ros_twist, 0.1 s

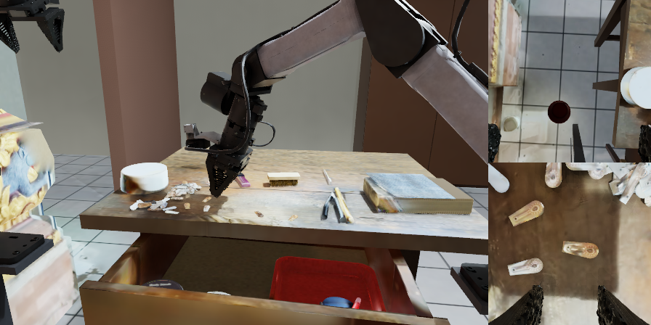R 250 70 34, 1 33 -94, 99 -14 -4, 39. L 282 452 313, 47 2 -88, 2 -100 -1, 94. Camera -409 -67 287, 95 12 -29, 13 -99 0

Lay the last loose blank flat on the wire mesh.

right_twist: {linear: {x: -0.005, y: -0.006, z: -0.001}, angular: {x: -0.04, y: 0.04, z: 0.03}}
right_gripper: {position: 0.040}
left_twist: {linear: {x: 0.000, y: 0.000, z: 0.000}, angular: {x: 0.00, y: 0.00, z: 0.00}}
left_gripper: {position: 0.094}
